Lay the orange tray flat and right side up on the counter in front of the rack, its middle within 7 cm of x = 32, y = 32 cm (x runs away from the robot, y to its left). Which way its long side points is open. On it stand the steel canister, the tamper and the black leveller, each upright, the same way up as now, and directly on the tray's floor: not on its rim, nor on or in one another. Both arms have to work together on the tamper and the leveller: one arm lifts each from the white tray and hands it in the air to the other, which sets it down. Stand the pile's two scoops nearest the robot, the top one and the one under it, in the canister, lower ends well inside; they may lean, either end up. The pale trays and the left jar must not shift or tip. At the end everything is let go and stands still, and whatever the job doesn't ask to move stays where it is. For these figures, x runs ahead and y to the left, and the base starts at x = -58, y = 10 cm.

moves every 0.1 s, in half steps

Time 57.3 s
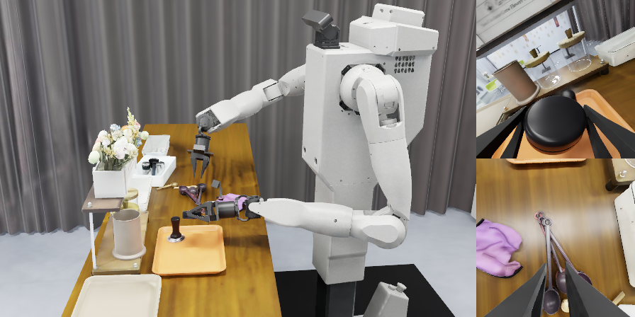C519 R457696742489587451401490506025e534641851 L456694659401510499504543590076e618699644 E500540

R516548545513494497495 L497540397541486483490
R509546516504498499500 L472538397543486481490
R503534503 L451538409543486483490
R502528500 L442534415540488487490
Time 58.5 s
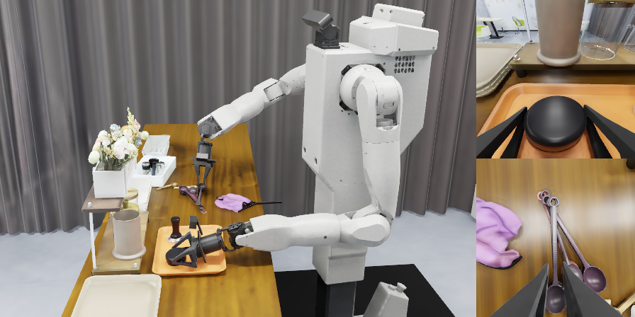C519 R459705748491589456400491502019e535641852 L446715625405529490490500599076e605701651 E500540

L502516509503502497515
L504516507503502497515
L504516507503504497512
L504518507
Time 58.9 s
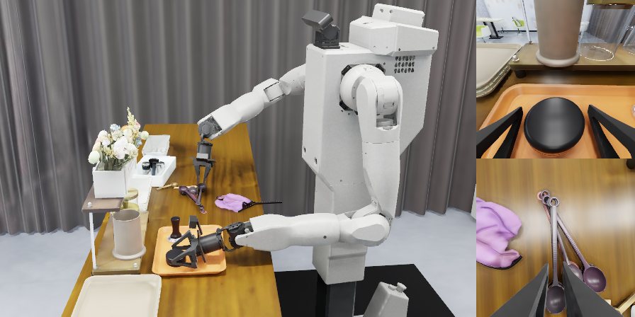C519 R459705748491589456400491502019e535641852 L446715626405528491490500600089e604701651 E500540

L505518505
L503514503
L503510503
L501506502
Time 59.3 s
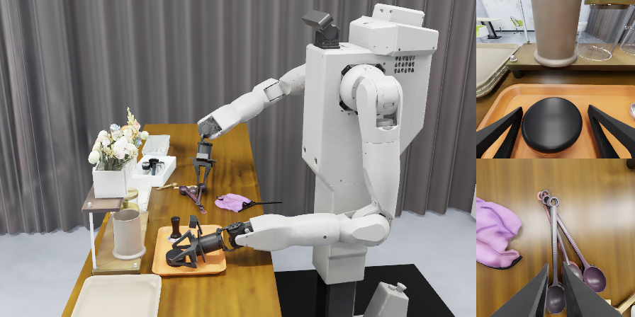C519 R459705748491589456400491502019e535641852 L445715626404528492491500600089e604701651 E500540

L501506502
L502494500
L504486499
Re494492501 L508464500
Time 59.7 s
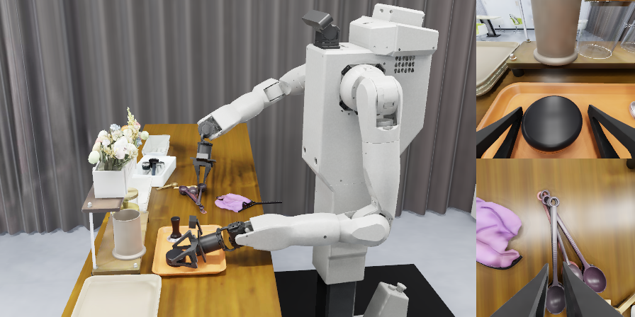C519 R459706748491589456400491502019e535641852 L446715626405530492491500600089e605701651 E500540

Re494492501 L510444500
L500424500501500504500
R494492501 L490416500501500506500
R498496500 L465408500500500510500
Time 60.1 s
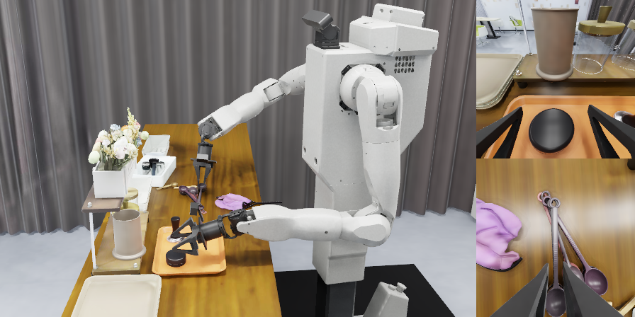C519 R460706747491589456400491502019e535641852 L446702627404528492492499600089e604700650 E500540

L445402498499500514500
L433418495499500514500
L433442497500500510500
L451474499
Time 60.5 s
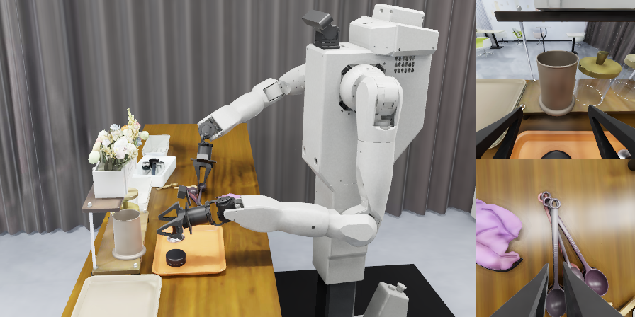C519 R460706747491589456400491502019e535641852 L436688625403521492492500600089e594699649 E500540

L467490503
L485500503
L493502503
L497498503
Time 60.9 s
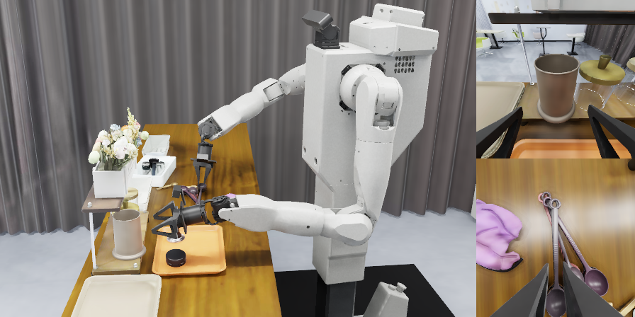C519 R460706747491589456400491502019e535641852 L432687624403521492492500600089e590699648 E500540

L499498504
hold
hold
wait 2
R498510501 L490502500
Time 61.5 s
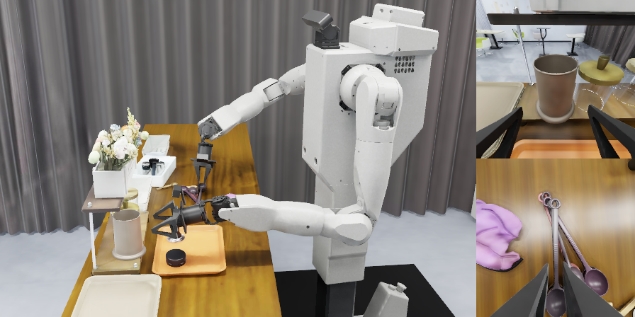C519 R460706747491589456400491502019e535641852 L432687625402520492492500600089e589699649 E500540

R497520503500498500500 L480504499
R499538506500496500500 L455506498
R499550506 L437502498
R499548506502498499500 L423500495
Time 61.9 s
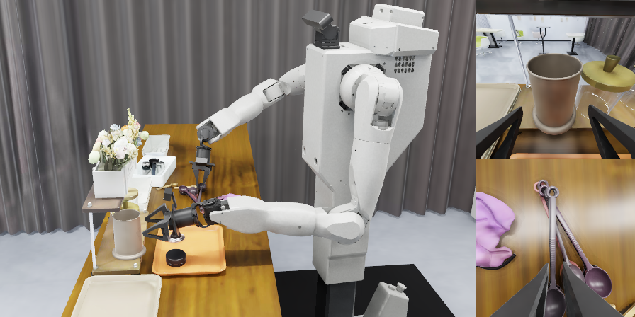C519 R458712749491590456400491501019e535641852 L423690625403521492492499600089e582697649 E500540

R502544499 L419496494
R503534495 L430496492
R501526496 L440496494
R502520499 L460498497
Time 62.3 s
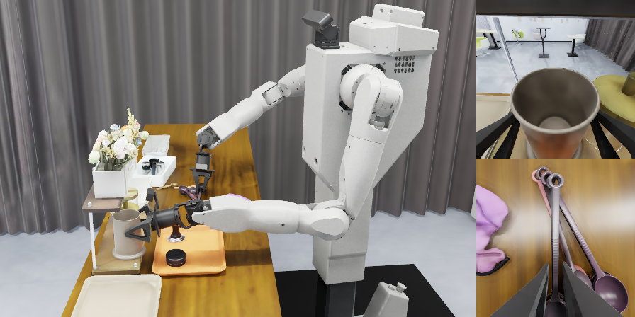C519 R458717749492590457400492500019e535644850 L411690624402520492491499600089e570693648 E500540

R502516499 L476500498
R502510499500498502481 L490498498498500500481
R500508498500498502481 L498500500498500500481
R500506498500498500489 L500502500500500498487
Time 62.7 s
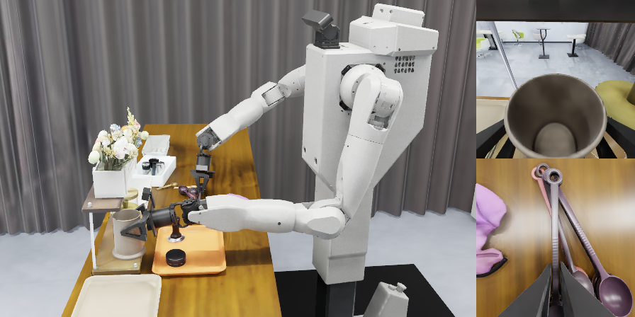C519 R458718749492590456400491500012e535644850 L409689623402520492491499600084e568692648 E500540

R502506500500500500489 L500502500500500498487
R500506498500500500489 L500502500500500500487
R502506499
R502504499
R502504500
R502504500
R502504500
R502504500
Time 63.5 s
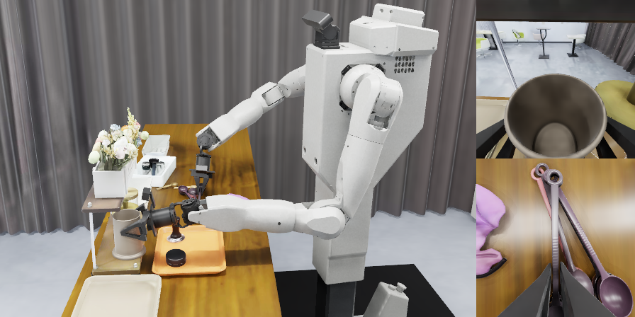C519 R458718749492589456400491500012e535645850 L409689623402520492491499600084e568692648 E500540

hold
hold
hold
hold
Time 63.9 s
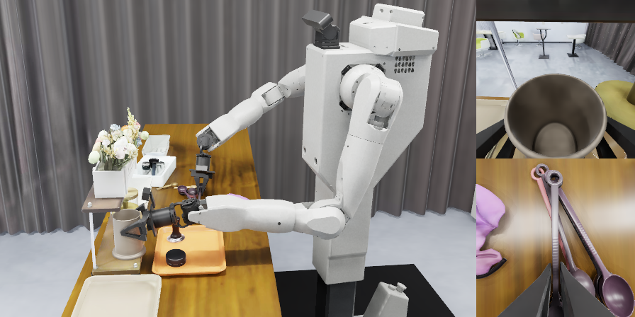C519 R458718749492589456400491500012e535645850 L409689624402520492491499600084e568692648 E500540

hold
hold
R502494500 L504494501
R502486500 L506488499
R500468500 L524478502
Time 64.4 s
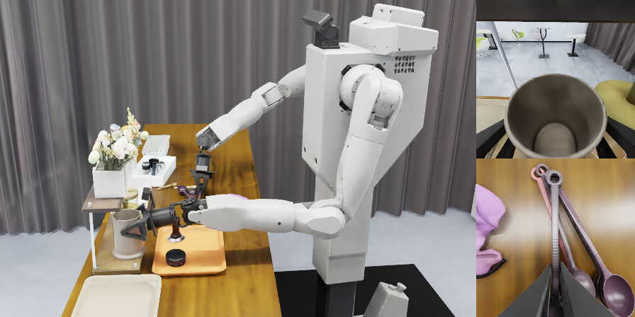C519 R459718749492590456400491500012e535644850 L409689624403521492491499600084e569693648 E500540

R498450500 L540472503
R496432489501494506490 L567470511500504502490
R491422488503490513490 L587470514500508502490
R488418471507478524490 L609480527500516502490
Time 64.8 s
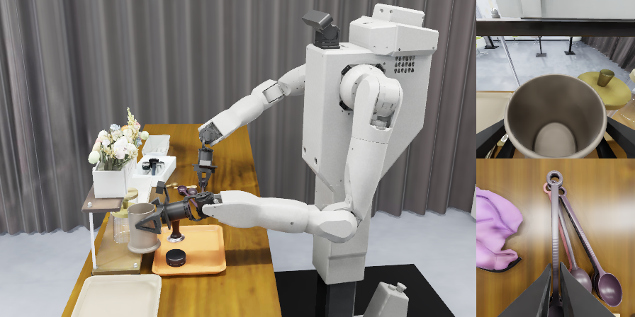C519 R461710747492590458401488494012e534642851 L422685628402522496496499600084e581696648 E500540

R493422457509470531490 L620494540500524502490
R498426444510462537490 L627504556500534502490
R502428437511456540490 L628506560498538501490
R501428434511456542490 L622506559498536501490
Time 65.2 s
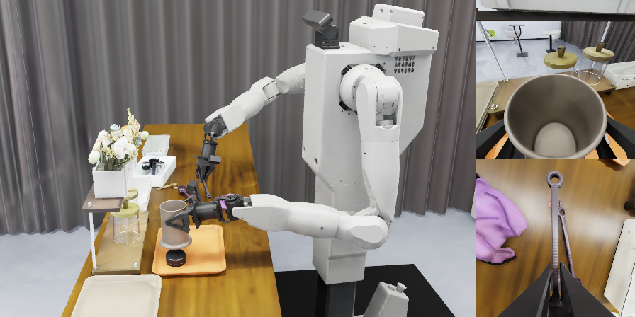C519 R462700739480591464412467466012e530639850 L446688639404523518519499598084e603699641 E500540

R502424431511456542490 L614502557499534504490
R504424431511456542490 L586516546499526504490
R503426433511456542490 L564532533500520502490
R503426433511454542490 L532542513500508502490
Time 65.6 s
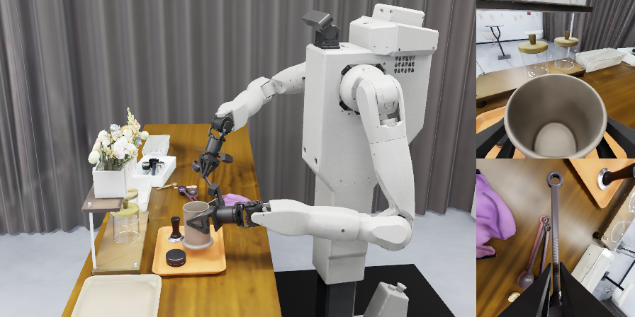C519 R463690727466587465438451438012e524639846 L461693647408522534534499594084e618697636 E500540

R503428433513454542490e469504472 L513542507
R504428429513456542490e468508468 L500532500
R509432424511456542490 L500520502
R513436419511456540490 L500512502
